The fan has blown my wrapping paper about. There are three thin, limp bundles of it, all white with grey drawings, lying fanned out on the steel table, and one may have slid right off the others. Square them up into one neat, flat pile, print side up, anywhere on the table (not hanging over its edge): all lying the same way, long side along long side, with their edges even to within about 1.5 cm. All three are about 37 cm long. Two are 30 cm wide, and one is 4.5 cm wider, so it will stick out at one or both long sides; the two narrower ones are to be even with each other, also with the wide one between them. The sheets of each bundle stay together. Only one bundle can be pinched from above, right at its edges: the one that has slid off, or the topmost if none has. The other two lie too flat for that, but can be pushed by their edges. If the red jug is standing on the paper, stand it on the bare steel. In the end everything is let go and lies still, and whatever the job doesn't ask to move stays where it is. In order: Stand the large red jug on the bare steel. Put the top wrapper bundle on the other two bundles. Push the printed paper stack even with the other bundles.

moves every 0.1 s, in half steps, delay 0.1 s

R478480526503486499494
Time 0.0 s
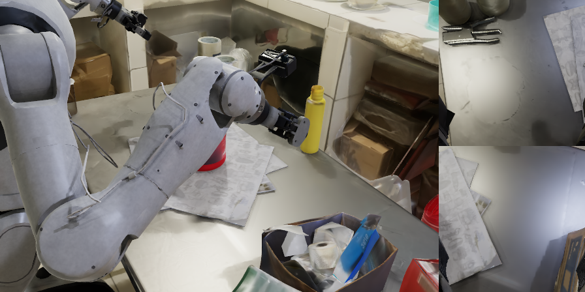C531 R537610456553558562575501434120e457608366 L448606602577560523528501404121e339612561

R457460549507472499494
R452454556508468497490
R458460554506470496493
R468472541503478497500e520480498
R469474541505478498494e522480499
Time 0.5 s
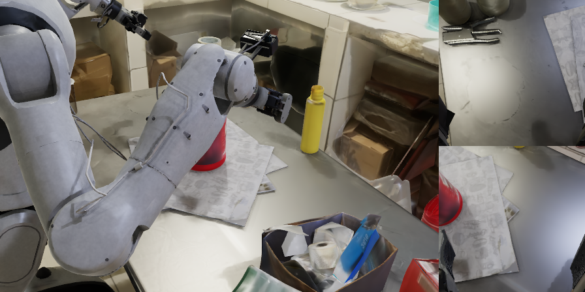C531 R527602467538554575588503453110e461607367 L448606602577560523528501404121e339612561

R462474549505474498494
R469478543505478498500
R469478543505480498493
R463480552505476498494
R464480548505478498500
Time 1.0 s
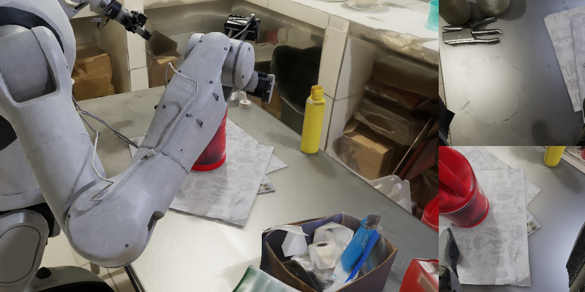C531 R518597478523551583596503472101e466604369 L448606602577560523528501404121e339612561

R465484551505480498495
R461484557507478499495
R458484558507478499500
R460486559507478499494
R459490561505478498495
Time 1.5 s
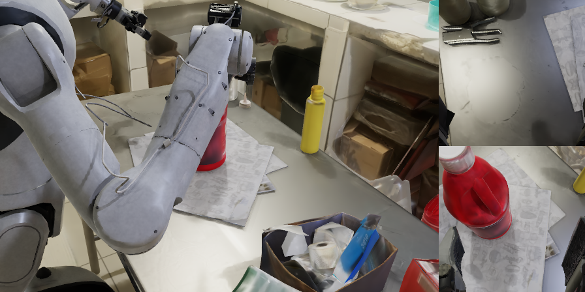C531 R509594490509547588599503489094e472605376 L448606602577560523528501404121e339612561

R463494556505480498500
R476494536503488499500
R481498529503490499495
R481498529503490499495
R481500529502490501500
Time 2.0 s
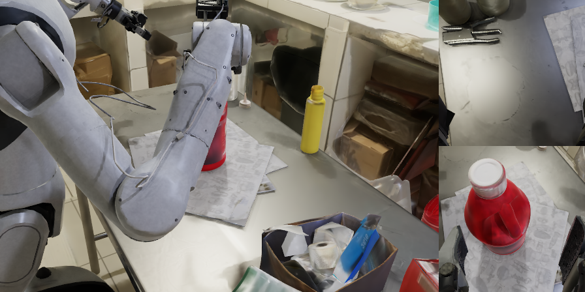C531 R501593502496543590600501504087e477607385 L448606602577560523528501404121e339612561

R485498524503492499500
R490500519
R491500516502496501500
R492498514502496501500
R493498512500496500500
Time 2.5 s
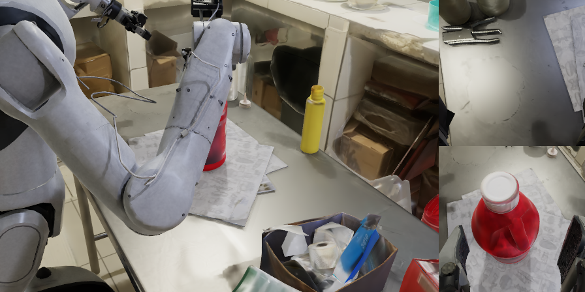C531 R498593507491542590600501510085e478609390 L448606602577560523528501404121e339612561

R491498511501496498500
R493500512503496499500
R493500510
R498500506
hold
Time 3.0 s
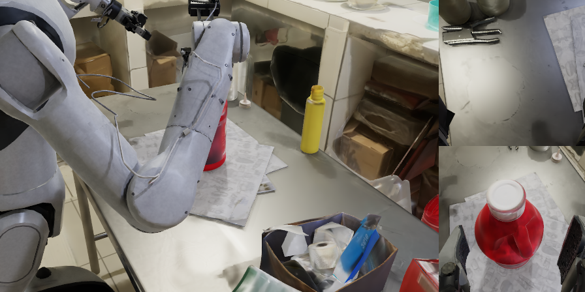C531 R496593509488541590599500513085e478609392 L448606602577560523528501404121e339612561

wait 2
R493518521500498500495
R487532536500498500495
R484530532
R488522528
R493520527
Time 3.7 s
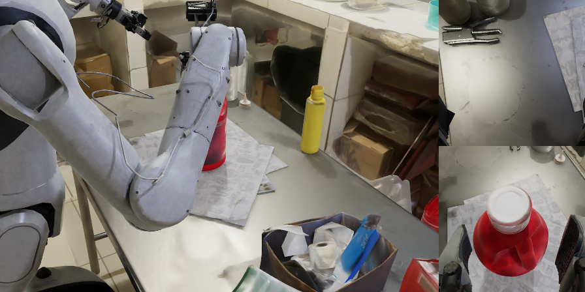C531 R494597515488541590599500513081e478612396 L448606602577560523528501404121e339612561

R492518525
R496510516
R497506512500500500494
R498506514500500500494
R498506514
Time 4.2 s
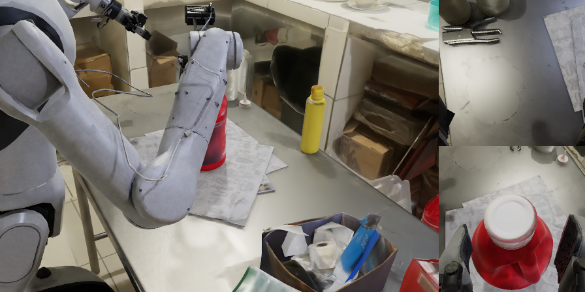C531 R493600519488541590599500513077e477613399 L448606602577560523528501404121e339612561

R499506513
R499504513
R497504512
R497504512
R499502508500500500460
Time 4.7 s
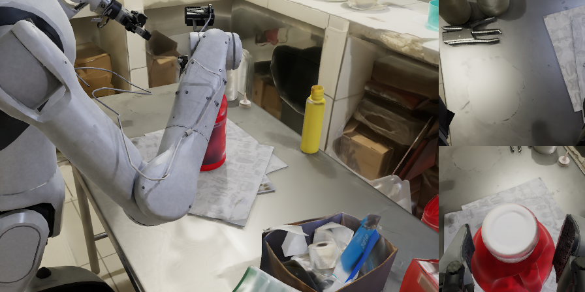C531 R493602522488541590599500513075e477614401 L448606602577560523528501404121e339612561

R499500502500500500460
R500500500500502500460
R500502500500502500460
R500500500500500500460
R503500499500500500460
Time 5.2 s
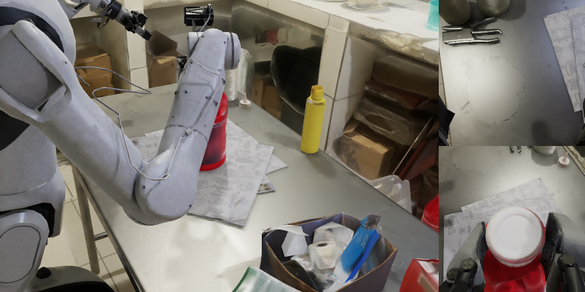C531 R492602523488541590599500513050e477614402 L448606602577560523528501404121e339612561

hold
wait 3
R503478499
R503454499500504500490
R522440490502514501490
R534430482505518498490
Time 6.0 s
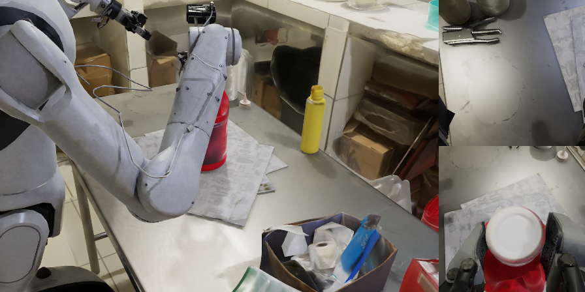C531 R494600522491544589600502509050e478613402 L448606602577560523528501404121e339612561

R551450472506522496490
R560472467506524496490
R561484465505526498490
R559486464503526499490
R559482464503524497490
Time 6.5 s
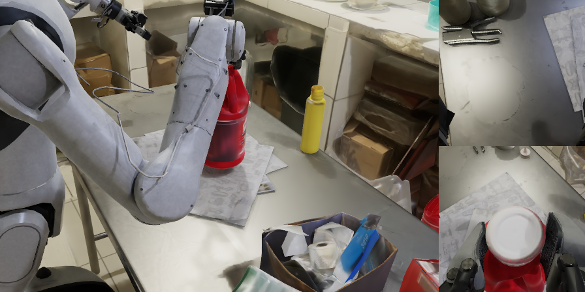C531 R506594515508543590600502491050e479611399 L448606602577560523528501404121e339612561

R560482467503524497490
R561484465505526498490
R561484465505526498490
R560484467504524495490
R562482466504524495490
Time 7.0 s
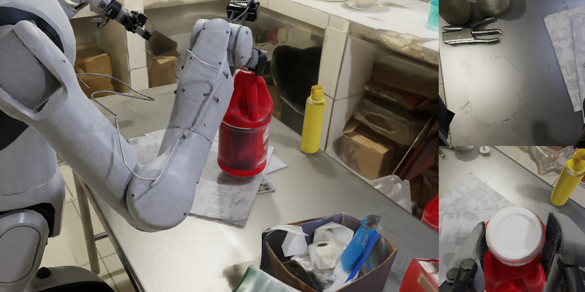C531 R523595505530544585594502466050e478611393 L448606602577560523528501404121e339612561

R565482465503526497490
R563482464503526497490
R563482464503526497490
R564482462503526497490
R563482464504524495490
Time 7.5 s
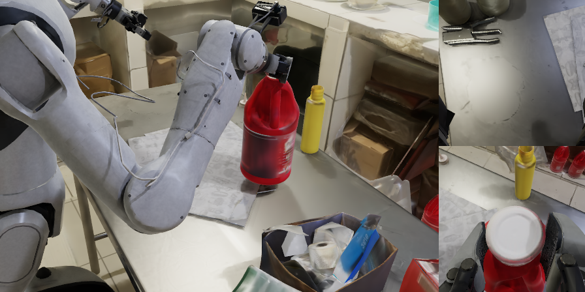C531 R538594497546544577585501448050e478610391 L448606602577560523528501404121e339612561

R565480465504526495490
R568478464504526495490
R562478466502524494490
R562478466502526494490
R565478465502526494490
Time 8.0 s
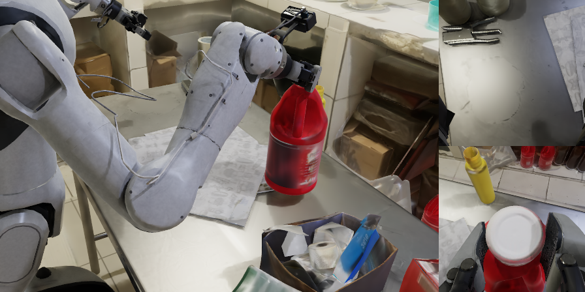C531 R555595486564544563569501428050e479609391 L448606602577560523528501404121e339612561

R562478466504524495490
R562478468504524495490
R563476468504526495490
R563476468502526494490
R563480468502526494490
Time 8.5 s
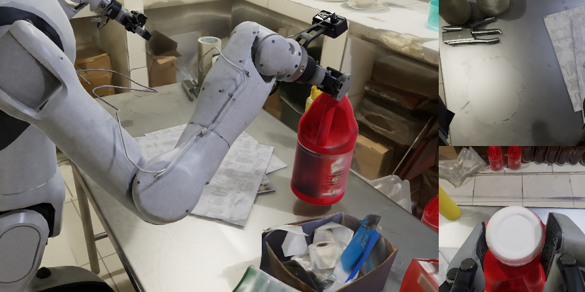C531 R569596477576544548553501415050e481607394 L448606602577560523528501404121e339612561

R559486469502526494490
R544484479502520494490
R526494489502510494490
R517504496502506494490
R512508497502504494490
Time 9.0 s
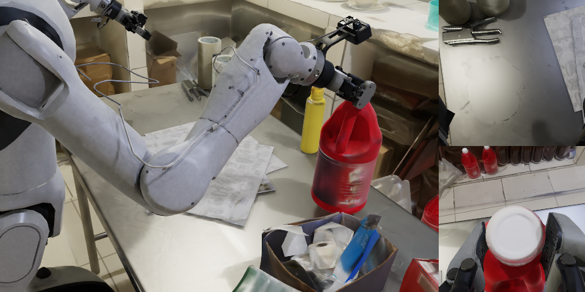C531 R581598470584544532536500407050e483606398 L448606602577560523528501404121e339612561

R506508501
R503504503
R502500501502502496490
R502494501
R503492503
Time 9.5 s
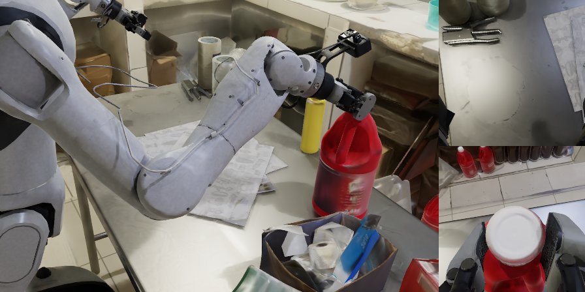C531 R582604469584544531534500406050e481608398 L448606602577560523528501404121e339612561

R503494503
R501492503
R502494501
R502498501
R501500503
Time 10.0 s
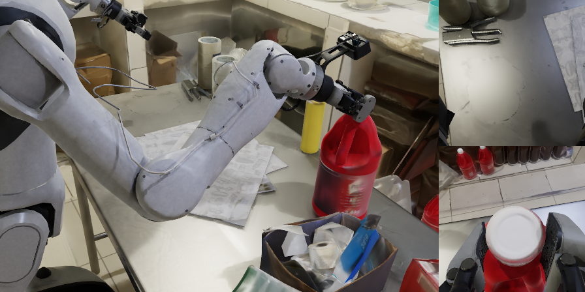C531 R583604469585543531534500406050e481609397 L448606602577560523528501404121e339612561

hold
hold
hold
hold
R500498500501500498536
R500498500500500500536
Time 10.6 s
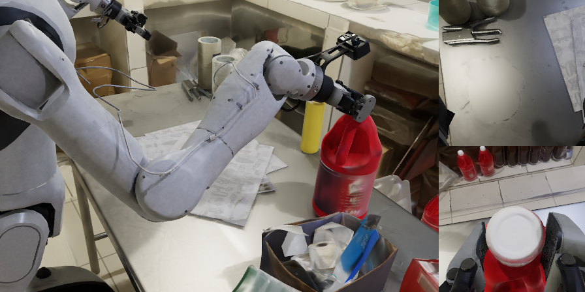C531 R583604470586542531534500406051e481609398 L448606602577560523528501404121e339612561

R500498500500500500531
R497500501500500500512
hold
hold
hold
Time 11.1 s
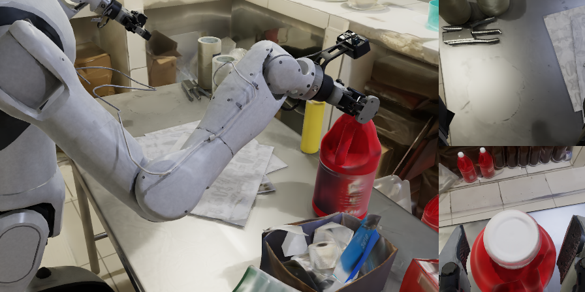C531 R583604469586541531533500406084e480609397 L448606602577560523528501404121e339612561

hold
R475486492
R452470484
R441458479
R440458477
R440458477
R440458477
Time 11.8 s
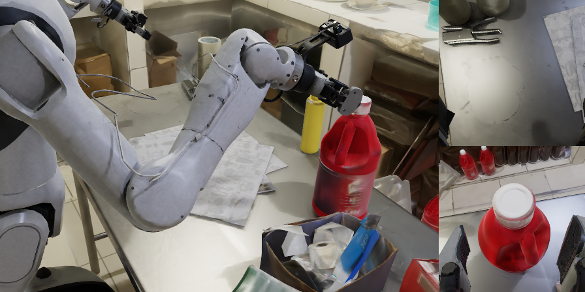C531 R570596465586542531533501406084e479608391 L448606602577560523528501404121e339612561

R464474487
R489490495
hold
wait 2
R476514511495494507496
R452528525489490511500
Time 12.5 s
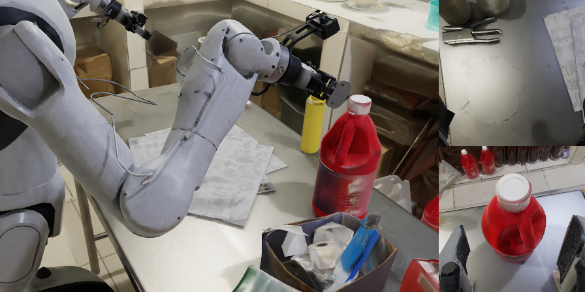C531 R564593463585542531534500406084e478607387 L448606602577560523528501404121e339612561

R440532533486486512500
R462518523492490508500
R463516521493490506495
R450524526490488509495e511478489
R439532535486486512500e517472492
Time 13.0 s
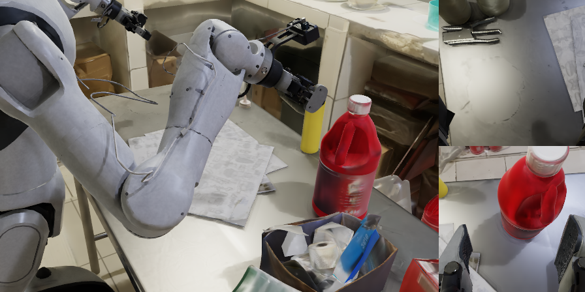C531 R552600469578552534543496410078e478606386 L448606602577560523528501404121e339612561

R463516521491492507500
R463516521491492507495
R451524527489488511495
R439530535488486512500e517480505
R461516525493490506500e516474498
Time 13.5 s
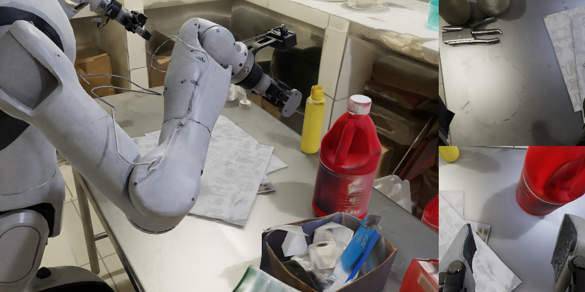C531 R540607476569563535551491415072e481602386 L448606602577560523528501404121e339612561

R463516521491490505500
R452524525490488509500
R439532535488486512500
R463516521491492507500e525456502
R465514520491492505492
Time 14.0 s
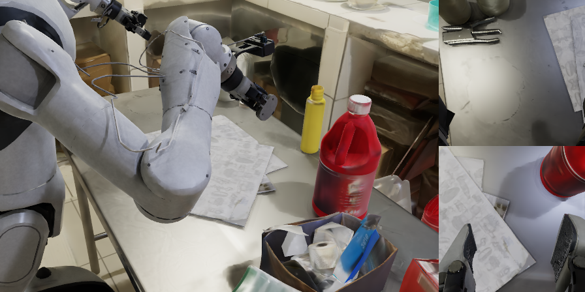C531 R528614482560571536559490420072e485597387 L448606602577560523528501404121e339612561

R454522526490488509492
R440532533486484512494
R465516522491490505500
R465516522491492505495
R451524527489490511495e522462531
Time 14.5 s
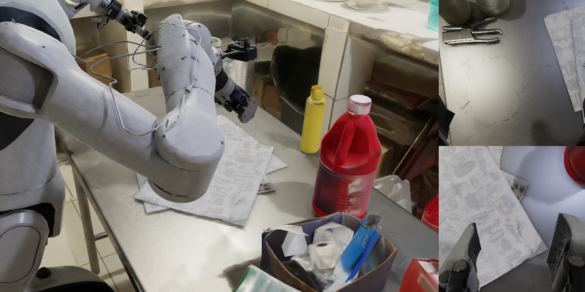C531 R517620487551579534567487427064e491588391 L448606602577560523528501404121e339612561

R440530533486486512500
R468514523491490505500
R464518524491490507495
R451526527489488511500e514478539
R440532533488486512500
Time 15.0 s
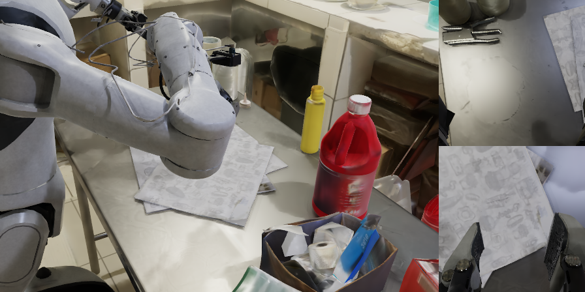C531 R505627493541586530575487435057e495582399 L448606602577560523528501404121e339612561

R466516523493492506500
R463520521491492507500
R451526527489488511500e510476548
R440532533486486512500e508480558
R467516521491492505500
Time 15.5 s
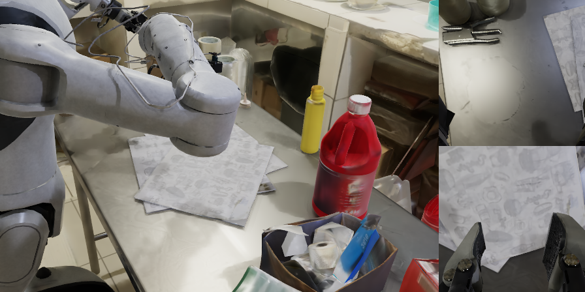C531 R492634499530592525582489443055e497579410 L448606602577560523528501404121e339612561

R463518521493490506491
R451526527490488509491
R437536532486486513494e499486565
R459524520490492509500e501474544
R470520520491492505495
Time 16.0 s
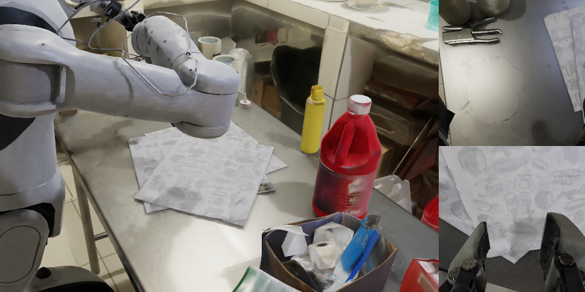C531 R480640505519596518587492452047e497578422 L448606602577560523528501404121e339612561

R459528526490488509495
R442540530486484513500
R462528518490492509500e493486543
R470536515492492509500e492484538
R474546520491488507500
